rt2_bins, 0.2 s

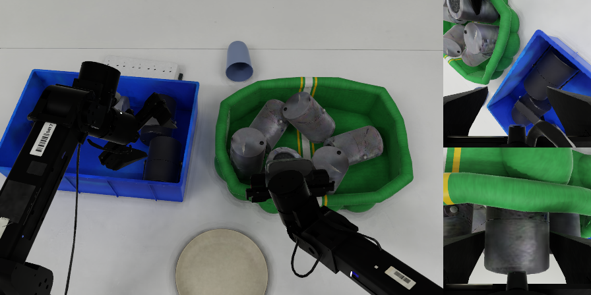R 358 -124 94, 84 6 -53, -8 100 -1, 76. L 384 133 173, 26 -51 -82, -42 71 -57, 87. Camera -33 -5 862, 50 1 -86, 1 -100 -1

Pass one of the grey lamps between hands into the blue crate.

0 131 123 150 129 128 128 156 124 119 138 117 142 144 0
